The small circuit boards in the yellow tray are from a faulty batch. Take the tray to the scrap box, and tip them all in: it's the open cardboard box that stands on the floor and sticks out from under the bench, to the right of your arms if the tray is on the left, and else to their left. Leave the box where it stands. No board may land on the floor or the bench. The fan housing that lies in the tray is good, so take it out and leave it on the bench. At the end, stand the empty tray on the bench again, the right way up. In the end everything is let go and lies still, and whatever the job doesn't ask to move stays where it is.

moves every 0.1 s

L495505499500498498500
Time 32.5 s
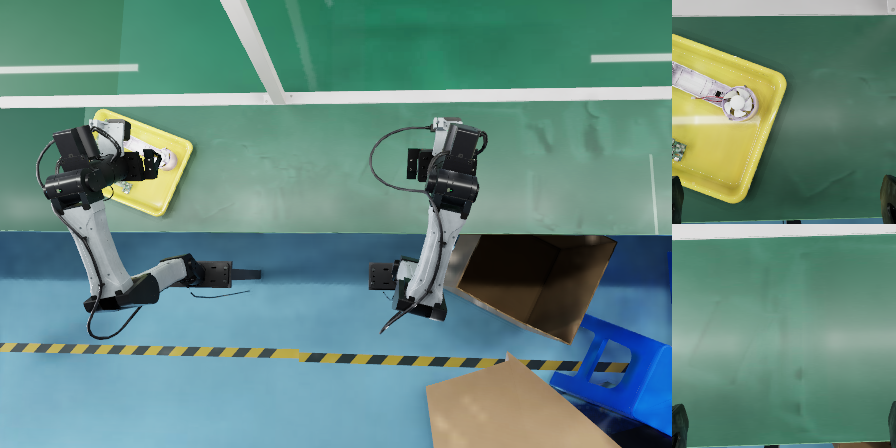C582 R541741317502588547600499498098 L365740320503588548600498498098

L490510498499495497500
L478522495498489493492
L468529493498485490492
L457538491499479486486
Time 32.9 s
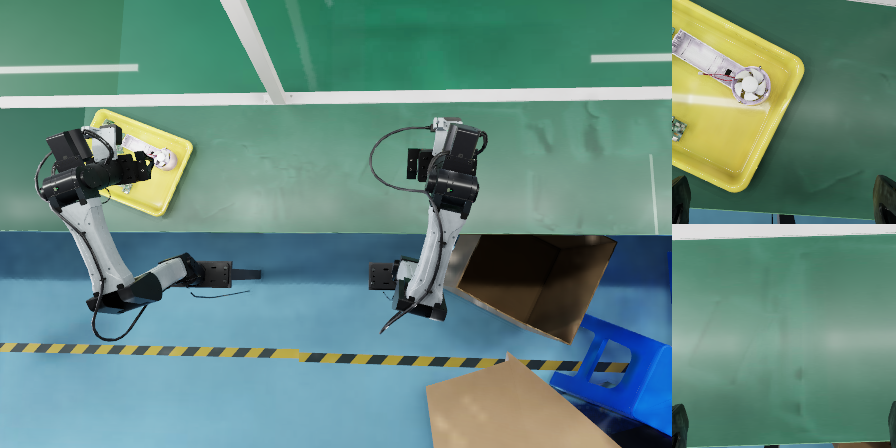C582 R541741317502588547600499498098 L356749317502591542599492513089

L452543492500476484490
L448547493500474482486
L447547495501474481491
L445550497500473481486
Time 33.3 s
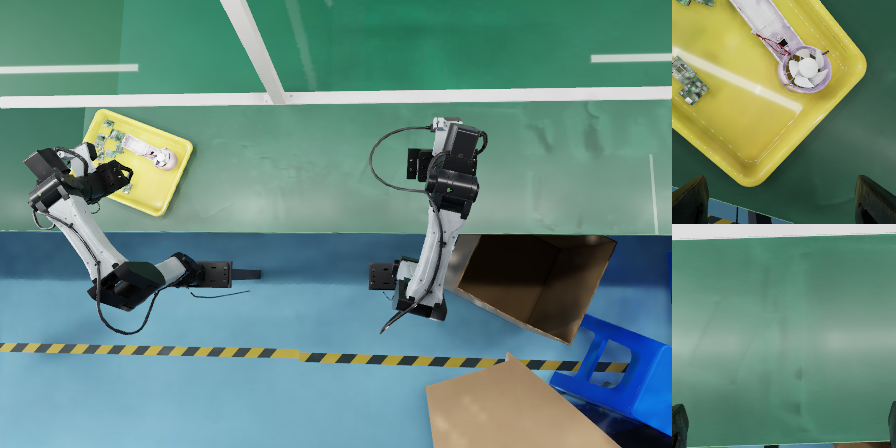C582 R541741317502588547600499498098 L337766312505592538587477543071

L445553497500473481490
L445553497500472481486
L444552496500471481490
L446550496500472482487
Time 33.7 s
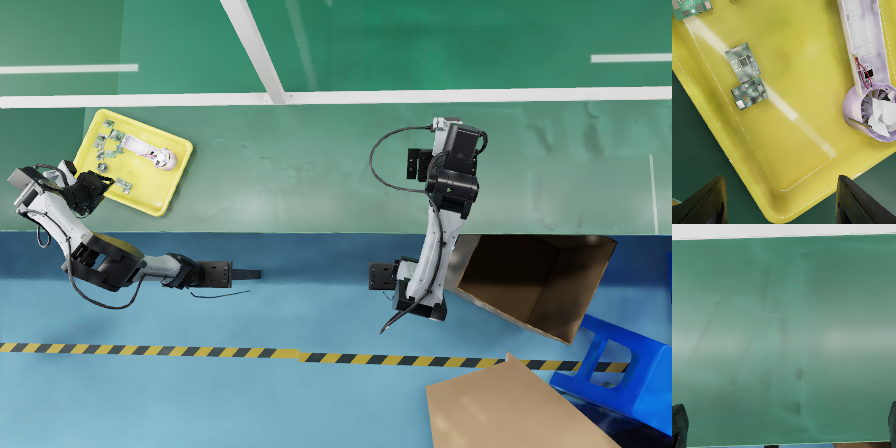C582 R541741317502588547600499498098 L318785309511593536563465569053

L449548495499472483492
L457536498500477486492
L463524500501480490495
L477511502502487493500
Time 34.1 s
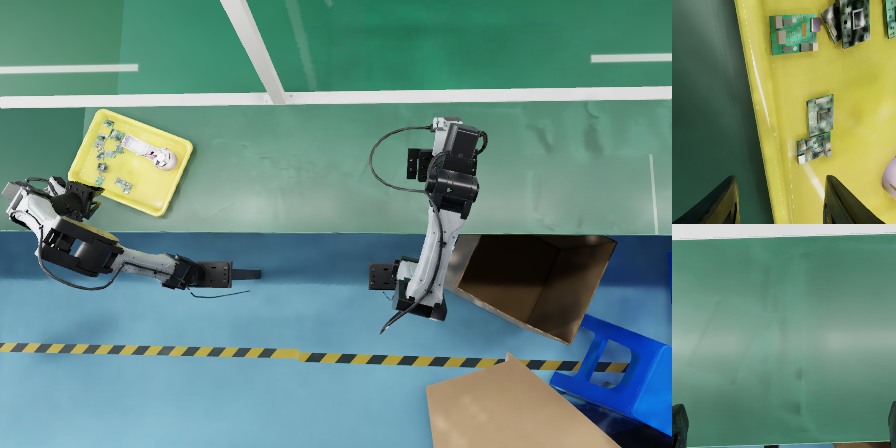C582 R541741317502588547600499498098 L304798307515592536541461583043

L489504503503492495500
L497500503503495496500
L500499502502497496500
L501499501501498496500
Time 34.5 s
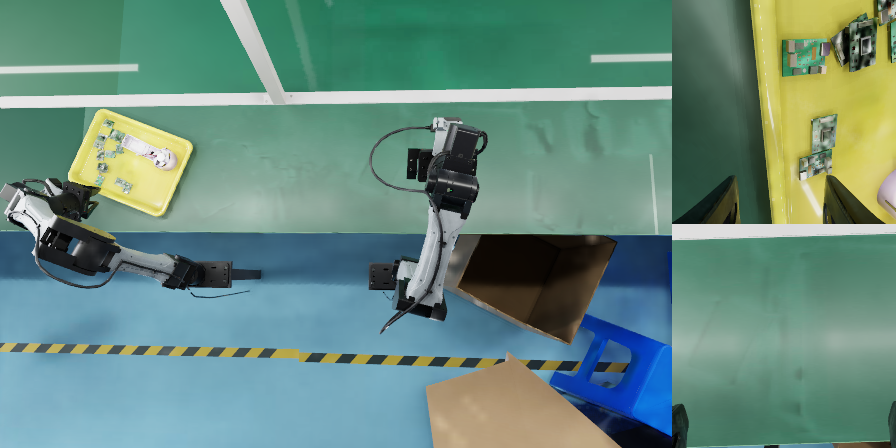C582 R541741317502588547600499498098 L302799308514592537537460584043

L501499500501498496500
L502499500501498496500
L502500500501498496500
L502500500501498497500
L502500500501499497500
L503500500501499496500
L503500500501499496500
L503500500501499496500
L503500500501499496500
L503500500501499496500
